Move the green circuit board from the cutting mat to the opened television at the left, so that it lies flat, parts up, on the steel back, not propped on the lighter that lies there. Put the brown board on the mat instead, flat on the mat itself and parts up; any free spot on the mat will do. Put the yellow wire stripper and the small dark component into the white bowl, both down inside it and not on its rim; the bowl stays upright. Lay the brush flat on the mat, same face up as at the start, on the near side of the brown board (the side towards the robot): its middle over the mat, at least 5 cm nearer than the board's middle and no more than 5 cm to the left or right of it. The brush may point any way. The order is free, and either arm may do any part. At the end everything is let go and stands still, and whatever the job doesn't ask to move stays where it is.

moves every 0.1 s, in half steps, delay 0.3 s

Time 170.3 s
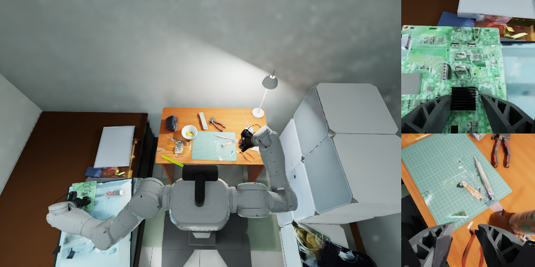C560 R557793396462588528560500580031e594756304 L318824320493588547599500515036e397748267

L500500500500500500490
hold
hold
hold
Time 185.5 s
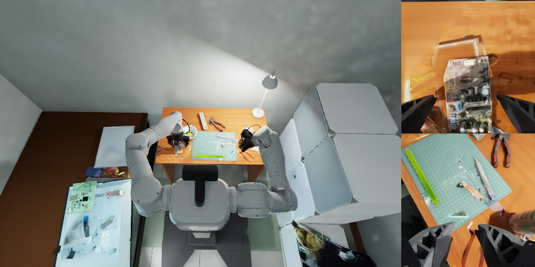C560 R557793396462588528560500580031e594756304 L457823409499599483400500503061e418725360

L500500500500500500460
L500500500500500500460
hold
L502480494
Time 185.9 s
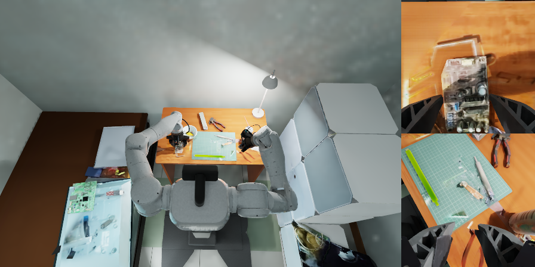C560 R557793396462588528560500580031e594756304 L457823409499599483400500504056e418724359

L502460488
L523442475500484500490
L544432459500468500490
L572452466501452498490
L588478482501438498490
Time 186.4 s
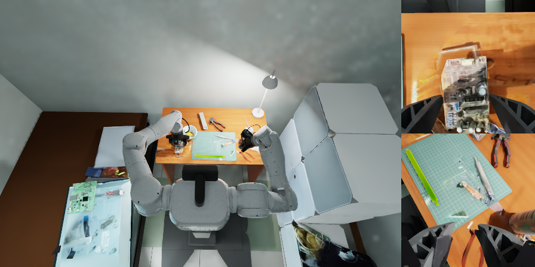C560 R557793396462588528560500580031e594756304 L459816406500599483400500496056e415721359

L593496497500434500490
L593502507498434499490
L588508516498434499490
L587512523500432500490
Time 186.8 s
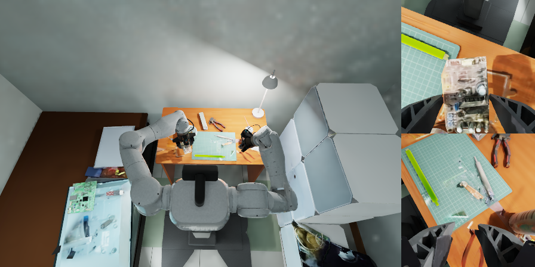C560 R557793396462588528560500580031e594756304 L475809402508599485411500454056e416719360

L589516524500434500490
L588520526498436499490
L564538519498460499490
L544554516500482500490
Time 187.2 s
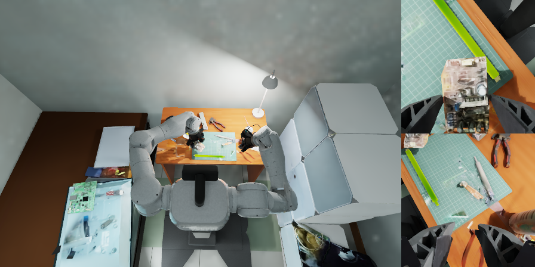C560 R557793396462588528560500580031e594756304 L494811407514599491446500416056e427724363

L519550508500492500490
L506536502
L497518500
L503506497
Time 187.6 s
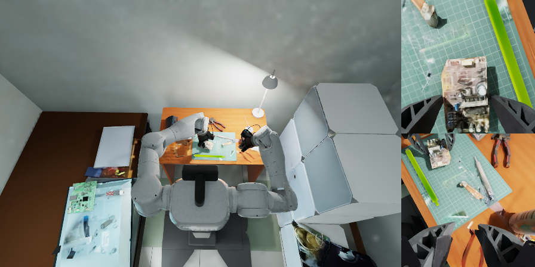C560 R557793396462588528560500580031e594756304 L504819410516598494463501407056e437729363

hold
hold
hold
hold
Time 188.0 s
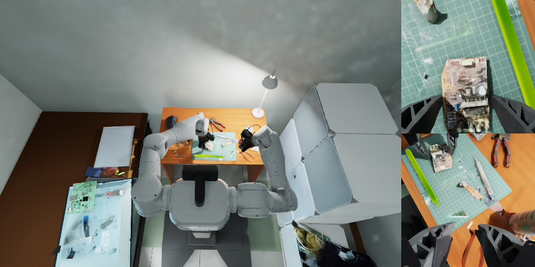C560 R557793396462588528560500580031e594756304 L504821410517598494463501407056e439731363

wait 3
L498504499
L498506499
L499504502499500502514
L499502502500500500514
L500500500500500500511
L498500499
hold
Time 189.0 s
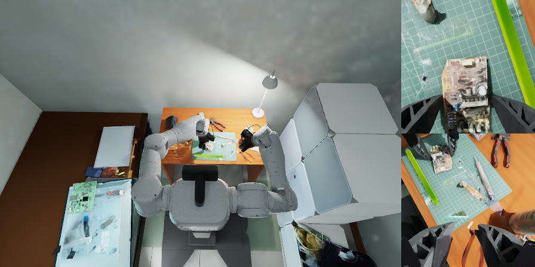C560 R557793396462588528560500580031e594756304 L504822410516599494463500407067e439731363

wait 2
L498478499
L497458500
L481422505500500497500
L465396505499500494500
L443406510499498492500
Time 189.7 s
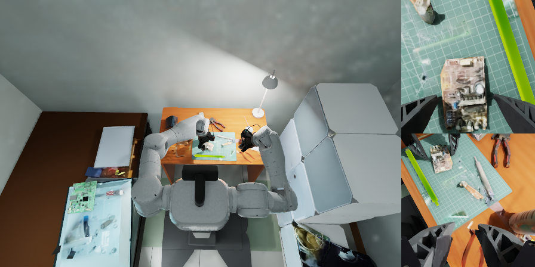C560 R557793396462588528560500580031e594756304 L503819410516599493463499407068e436729363

L431428505497500487500
L442454501498500490500
L462468502498500493500
L486484499
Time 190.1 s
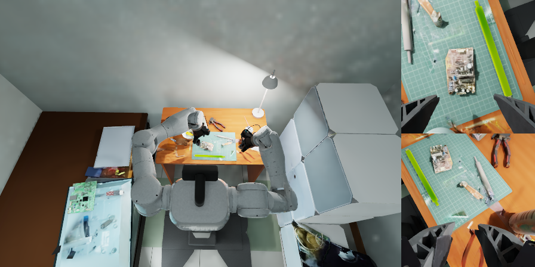C560 R557793396462588528560500580031e594756304 L492801410521597491463499407068e425722363

L495494503
hold
hold
hold
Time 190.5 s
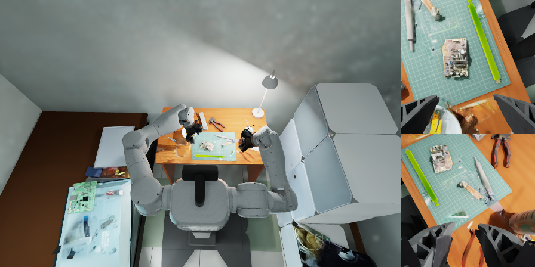C560 R557793396462588528560500580031e594756304 L487798410524597490463499407068e418720361

hold
hold
hold
hold
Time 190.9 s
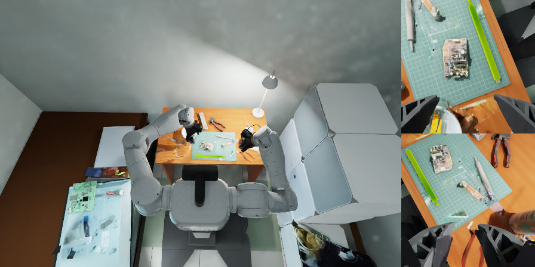C560 R557793396462588528560500580031e594756304 L487798410524597490463499407068e418720361

hold
hold
hold
hold
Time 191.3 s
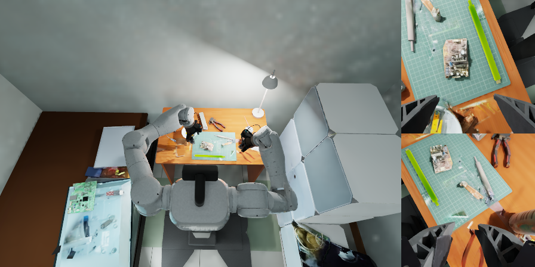C560 R557793396462588528560500580031e594756304 L487798410524597490463499407068e418720361

hold
hold
hold
hold
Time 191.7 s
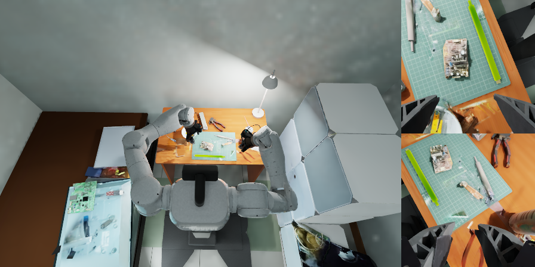C560 R557793396462588528560500580031e594756304 L487798410524597490463499407068e418720361

done
